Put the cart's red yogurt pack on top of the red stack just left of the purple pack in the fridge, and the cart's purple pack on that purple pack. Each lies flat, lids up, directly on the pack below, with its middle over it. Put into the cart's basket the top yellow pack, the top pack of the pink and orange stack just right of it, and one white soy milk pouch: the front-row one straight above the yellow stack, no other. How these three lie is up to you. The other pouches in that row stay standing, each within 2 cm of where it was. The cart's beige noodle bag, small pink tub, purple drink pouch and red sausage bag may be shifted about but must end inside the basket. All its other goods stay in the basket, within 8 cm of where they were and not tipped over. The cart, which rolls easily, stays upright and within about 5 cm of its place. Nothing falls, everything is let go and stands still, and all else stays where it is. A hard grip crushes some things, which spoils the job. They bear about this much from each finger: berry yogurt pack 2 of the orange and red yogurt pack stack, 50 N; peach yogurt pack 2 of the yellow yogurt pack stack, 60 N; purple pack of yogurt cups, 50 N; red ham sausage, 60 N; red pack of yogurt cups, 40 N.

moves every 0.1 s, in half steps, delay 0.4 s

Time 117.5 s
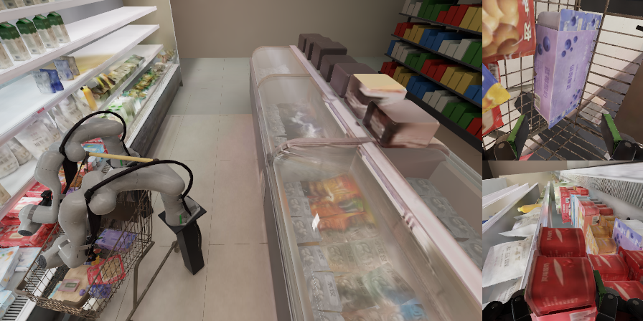C538 R178795538484509598496600491067e226720553 L280835462527568568497430571088e334696442

R501514503
R501512503
R501512503498502495490
R501512503498502495490
R501512503497502494490
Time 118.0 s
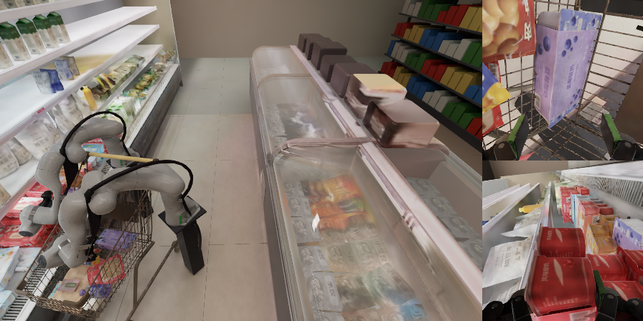C538 R178796538484508598496600491067e226721553 L280834461527568568497430571088e334696442

R501510503497502494490
R499510502497502494490
R499510502497502494490
R499506502497502494520
R500502500497502494520
R499508502492500493520
R501512503490500492512
R504522505484500491500
R507534508479500488500
R511528509479500488500
R516510509482502492500
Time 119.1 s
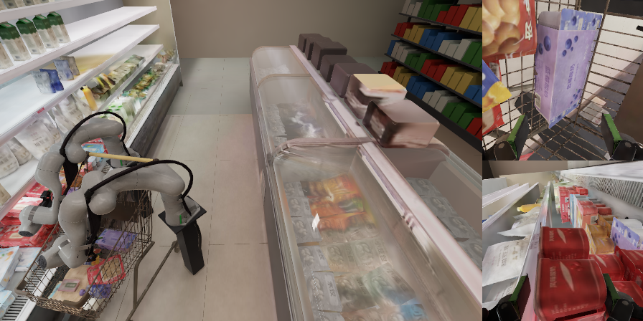C538 R177798538484509598498599490087e225721553 L280834461527568568496430571088e334696442

R519506495477502492500
R521504482473502494500
R524500465466504495500
R524494452462504495500
R534478443445500492500
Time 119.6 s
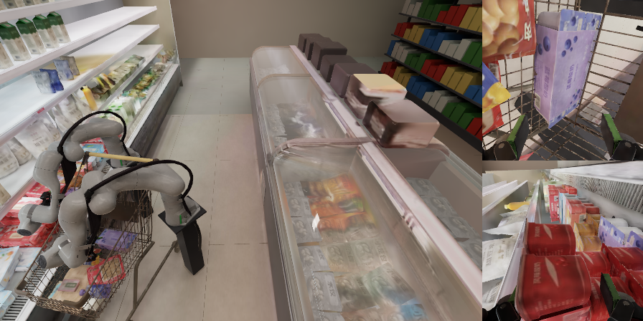C538 R175802538483517597502599483087e223718554 L280834461527568568497430571088e334696442

R544464442432498490500
R500500500500500500500
R500500500500500500500
R504494505
R503494502
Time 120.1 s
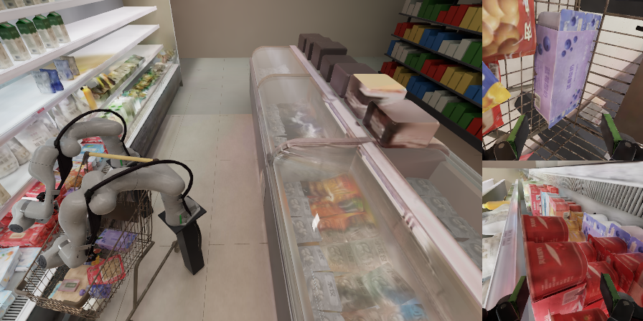C538 R173801532484533593506594468087e222711555 L280834461526568568497430571088e334696442

R504494500
R510492499
R516490495
R526486489
R536482484
R546476475497500501500
R555470467491500500500
R559464460484502500500
R560456458478504499500
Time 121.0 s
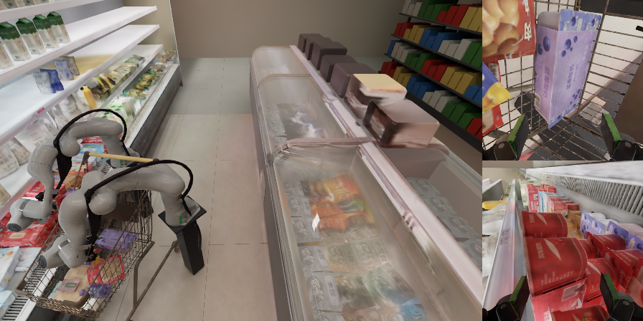C538 R173801532484533593507594467087e221711555 L280834461526568568497430571088e334696442

R560448458470502500500
R562442461468500500500
R565442477465494497500
R568444492464488494500
R565462515469484494500
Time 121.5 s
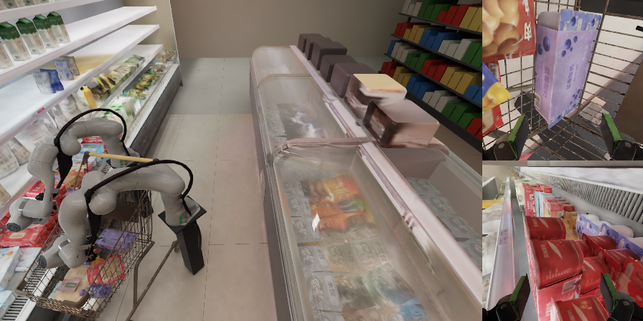C538 R177799525483539591509592462087e223707555 L280834461526568568497430571088e334696442

R560476536473480494500
R555488549478478495500
R549494552481478497500
R540492547486482501500
R534490542487482502500
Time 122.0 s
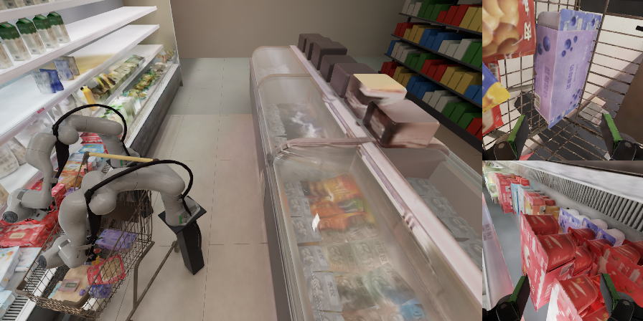C538 R183793517477558578519581445087e225689559 L280834461526568568496430571088e334696442

R531488535487482502500
R530490533486482501500
R530488533486482501500
R526484528487486502500
R523480524491492504500
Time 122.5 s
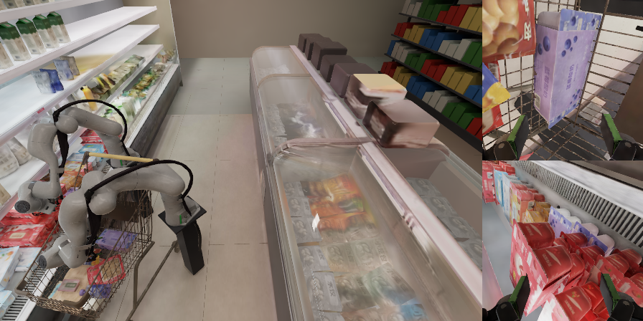C538 R187795522472565571528576442087e226677565 L280834461526568568496430571088e334696442

R521478521493496505500
R519480515494496503500
R518482512494498503500
R517482511495498504500
R515482515495498504500
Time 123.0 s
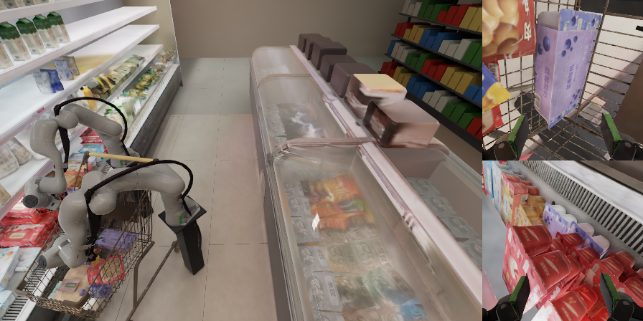C538 R188797525468568566534573441087e227672569 L280834461526568568496430571088e334696442

R514488517
R509496516
R504502514
R501506507
R498506499
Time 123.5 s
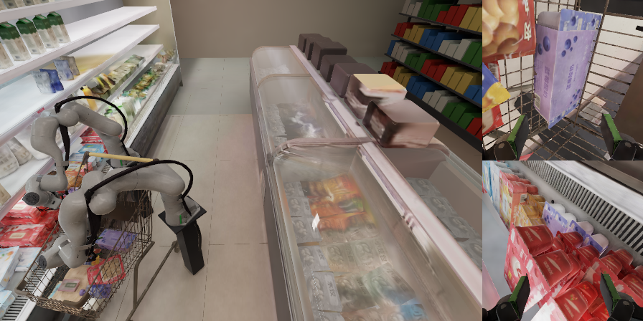C538 R190795524466570563534572439087e227669571 L280834461526568568496430571088e334696442

R497504496
R498504495
R499504493
R499504493
R499504493
